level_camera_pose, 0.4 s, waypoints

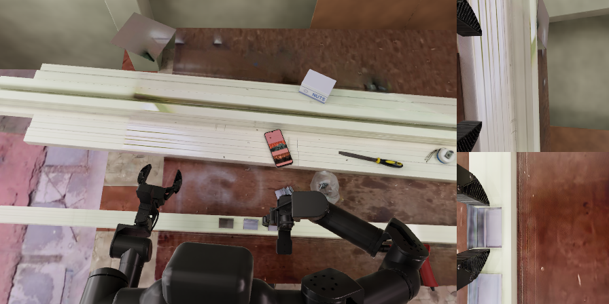R 185 1235 199, 0 100 0, -100 0 5, 57. L -239 1168 408, 20 26 94, 98 -1 -20, 105. Camera 1298, 0 93 37, 100 0 0
R546809300500600500400500505057 L440792352520526594598499480105

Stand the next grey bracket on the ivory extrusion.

R546809300500600500400500505070
